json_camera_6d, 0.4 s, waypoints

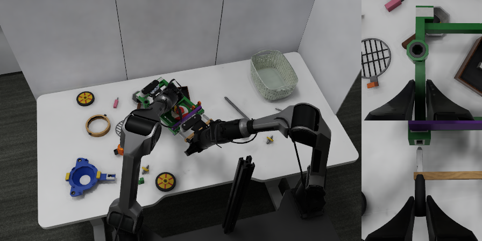R 49 84 1335, -32 22 92, 73 -56 38, 13. L -99 -39 1436, -33 21 92, 73 -56 39, 12. Camera 1231, 0 -58 -81
{"right": {"position": [0.049, 0.084, 1.335], "rotation": [-0.601, -0.799, -0.017, 0.734, -0.560, 0.384], "gripper": 0.013}, "left": {"position": [-0.099, -0.039, 1.436], "rotation": [-0.594, -0.804, -0.033, 0.733, -0.558, 0.388], "gripper": 0.012}}

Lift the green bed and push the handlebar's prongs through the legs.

{"right": {"position": [0.047, 0.081, 1.337], "rotation": [-0.596, -0.803, -0.018, 0.733, -0.553, 0.395], "gripper": 0.000}, "left": {"position": [-0.099, -0.039, 1.436], "rotation": [-0.594, -0.804, -0.033, 0.734, -0.559, 0.387], "gripper": 0.000}}
